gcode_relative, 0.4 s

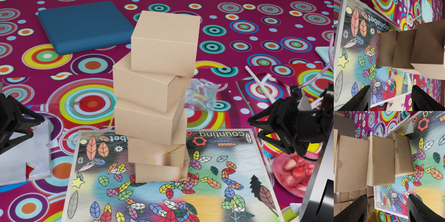R 320 -248 211, 57 62 -54, -9 -60 -79, 38. L 330 204 207, 54 -65 -53, 9 -59 80, 38. Camera -249 5 714, 77 -9 -63, -7 -100 5

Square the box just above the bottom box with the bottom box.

T1 G91 G1 X11.7 Y8.5 Z-21.1 A13.4 B-1.0 C-1.4 S25.5
T2 G91 G1 X13.5 Y-17.0 Z-21.2 A-13.2 B-0.3 C1.3 S25.5
